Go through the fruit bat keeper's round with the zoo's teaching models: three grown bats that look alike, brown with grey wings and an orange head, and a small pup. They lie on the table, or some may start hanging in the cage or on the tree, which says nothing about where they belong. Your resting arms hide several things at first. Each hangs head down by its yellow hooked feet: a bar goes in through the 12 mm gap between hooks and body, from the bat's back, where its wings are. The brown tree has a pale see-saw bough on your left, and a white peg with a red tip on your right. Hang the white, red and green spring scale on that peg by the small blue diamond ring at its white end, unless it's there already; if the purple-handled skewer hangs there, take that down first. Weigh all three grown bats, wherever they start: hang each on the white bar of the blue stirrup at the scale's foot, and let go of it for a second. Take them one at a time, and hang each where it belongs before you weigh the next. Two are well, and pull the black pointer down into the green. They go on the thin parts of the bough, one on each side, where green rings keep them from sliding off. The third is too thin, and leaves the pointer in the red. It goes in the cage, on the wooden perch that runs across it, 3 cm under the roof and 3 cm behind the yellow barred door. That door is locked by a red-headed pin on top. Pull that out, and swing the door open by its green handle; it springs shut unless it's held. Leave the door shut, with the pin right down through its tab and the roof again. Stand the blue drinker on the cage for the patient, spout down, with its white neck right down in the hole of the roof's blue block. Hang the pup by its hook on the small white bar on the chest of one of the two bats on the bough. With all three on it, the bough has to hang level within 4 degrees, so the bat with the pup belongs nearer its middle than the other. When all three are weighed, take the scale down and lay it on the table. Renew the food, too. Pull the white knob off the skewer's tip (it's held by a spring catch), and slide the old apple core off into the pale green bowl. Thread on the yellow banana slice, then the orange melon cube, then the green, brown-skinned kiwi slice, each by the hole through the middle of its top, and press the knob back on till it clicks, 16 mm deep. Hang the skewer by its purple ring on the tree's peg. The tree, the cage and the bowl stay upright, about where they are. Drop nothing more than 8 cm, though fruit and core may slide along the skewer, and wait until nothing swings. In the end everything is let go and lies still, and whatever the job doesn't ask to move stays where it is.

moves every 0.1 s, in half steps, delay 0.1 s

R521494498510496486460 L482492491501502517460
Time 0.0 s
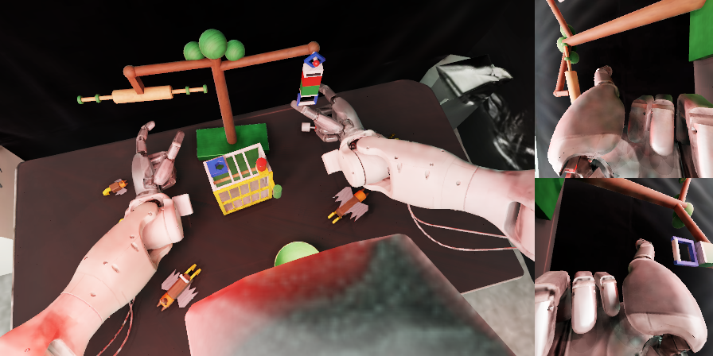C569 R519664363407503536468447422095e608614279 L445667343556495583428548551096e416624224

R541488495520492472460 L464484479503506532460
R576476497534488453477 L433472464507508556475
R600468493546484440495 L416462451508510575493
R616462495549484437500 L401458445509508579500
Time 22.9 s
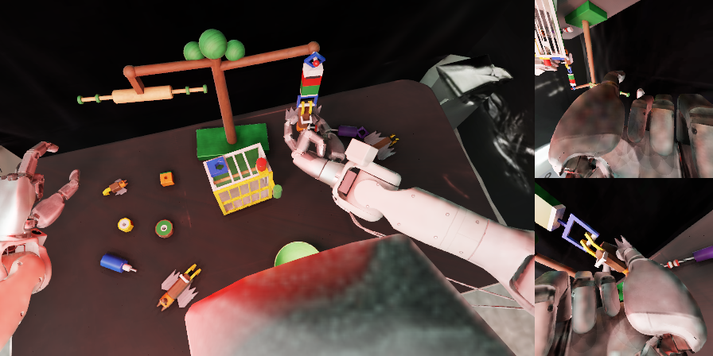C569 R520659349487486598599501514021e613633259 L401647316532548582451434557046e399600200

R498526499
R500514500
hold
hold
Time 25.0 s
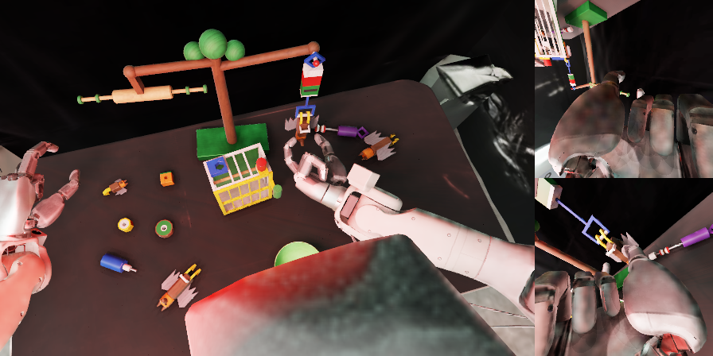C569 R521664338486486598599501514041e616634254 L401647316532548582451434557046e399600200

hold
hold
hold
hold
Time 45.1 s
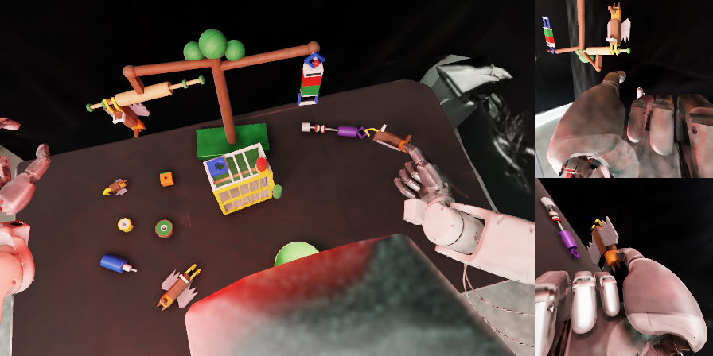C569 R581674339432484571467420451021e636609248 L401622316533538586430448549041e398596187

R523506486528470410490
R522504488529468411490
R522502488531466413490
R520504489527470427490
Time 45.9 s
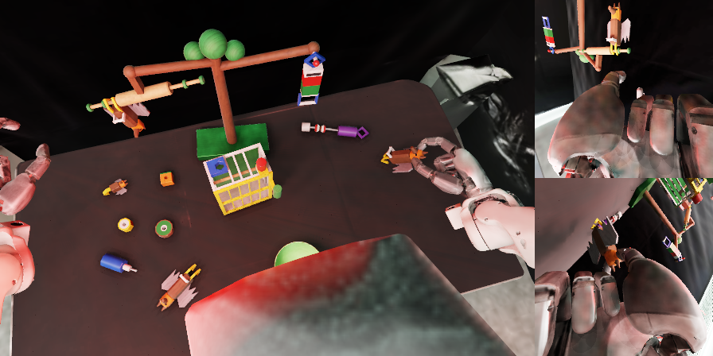C569 R588676334422544545448496414021e639600247 L401622316533538586430448549041e398596187

hold
hold
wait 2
R500516500
R499532502498498499490
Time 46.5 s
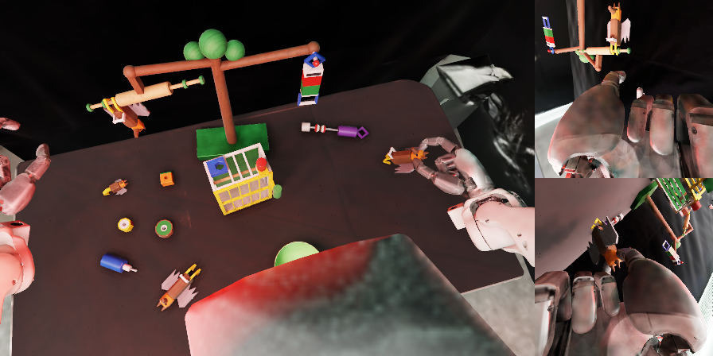C569 R588677334423544546448497415021e639600247 L401622316533538586430448549041e398596187

R500532500497498497490
R503526497497498495490
R510520494493496488490
R515518492488494482490
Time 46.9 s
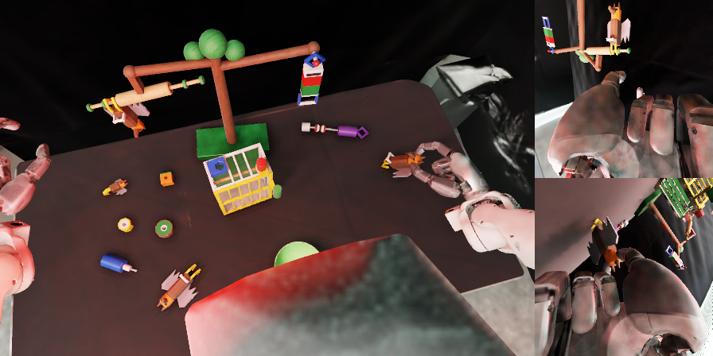C569 R589683334424550542450497414021e638602248 L401622316533538586430448549041e398596187

R519520491486494482490
R517520492486494482490
R516522494489494480490
R516522494489494480490
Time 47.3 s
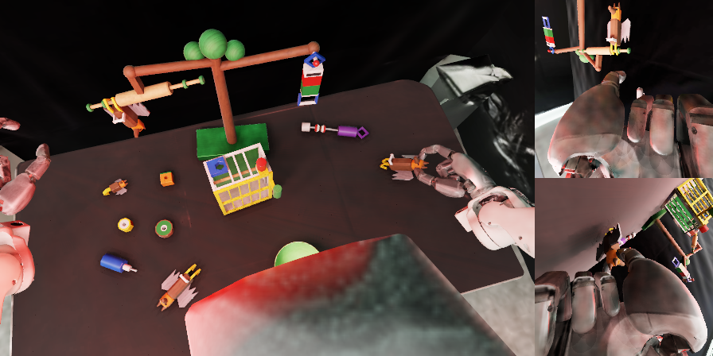C569 R593687332431564534453496412021e639600247 L401622316533538586430448549041e398596187

R514520496489494480490
R513520497489492480490
R511520497489492480490
R511520497490494478490
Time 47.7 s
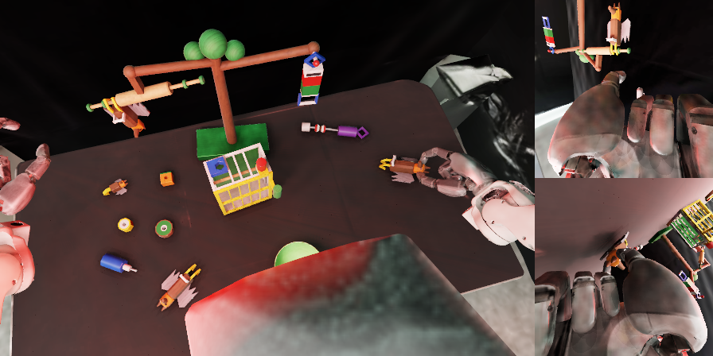C569 R596692331440576525457496410021e639599248 L401622316533538586430448549041e398596187

R509520498490494478490
R508520500489494480490
R506518500490494483490
R502516501492494483490
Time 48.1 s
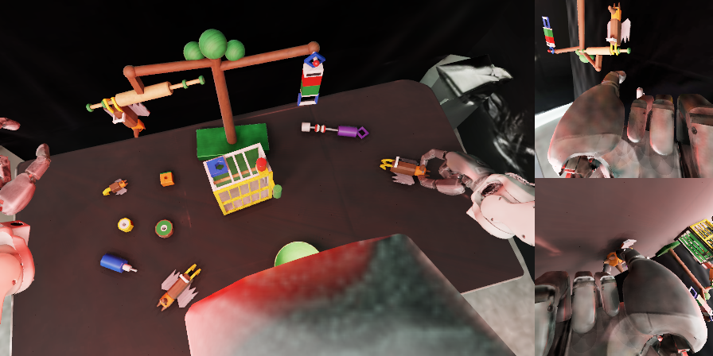C569 R598696331451586516460495408021e639599248 L401622316533538586430448549041e398596187

R500508500496498491490
hold
hold
hold
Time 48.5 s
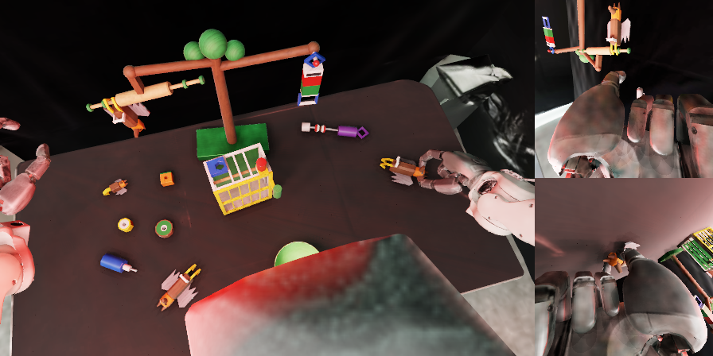C569 R598697331455588514461495408021e639599249 L401622316533538586430448549041e398596187

hold
R501496498491512510490
R501492496482522520490
R499490496481528524490
R499490496480532526490
R499492496482532528490
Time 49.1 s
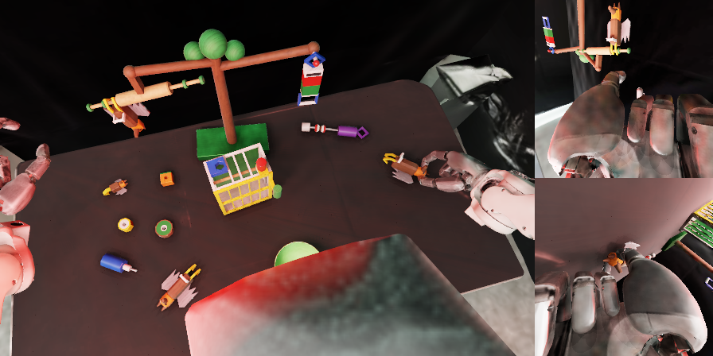C569 R598695330443581513446474420021e639597248 L401622316533538586430448549041e398596187

R499492496485532531490
R497492495487534530490
R495492496488536528490
R495494496489538526490
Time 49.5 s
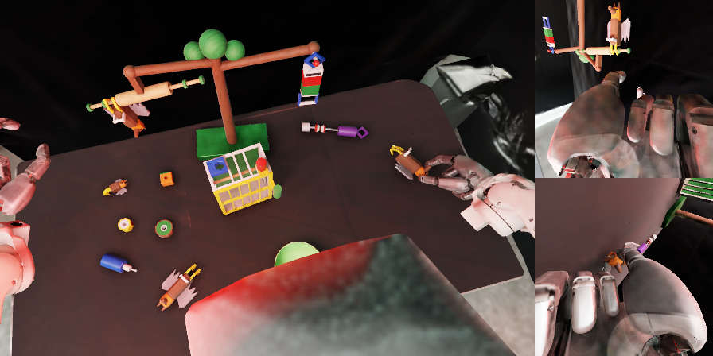C569 R597693329430568522435453440021e640596247 L401622316533538586430448549041e398596187

R495496496489540524490
R494496498488540520490
R494496500487540517490
R493496502488544507490
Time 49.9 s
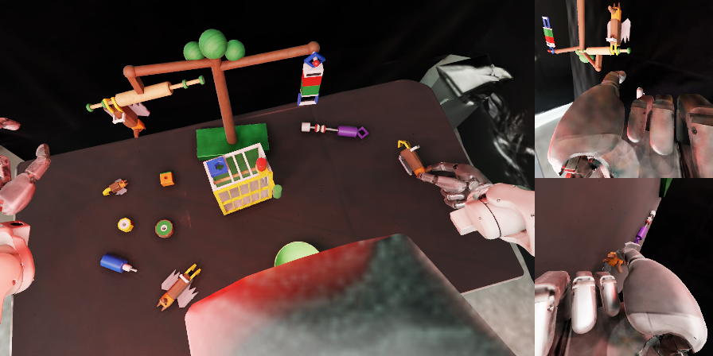C569 R596693329429560538429438467021e640596247 L401622316533538586430448549041e398596187

R491498502488546499490
R486498504486544498490
R488498507484544499490
R490498507485536500490
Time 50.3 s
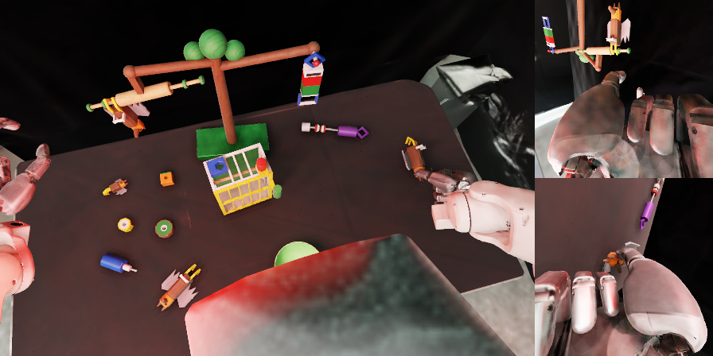C569 R595693329447566553422437501021e639599249 L401622316533538586430448549041e398596187

R490498507487528501490
R493498504494514500490
R495498503
hold
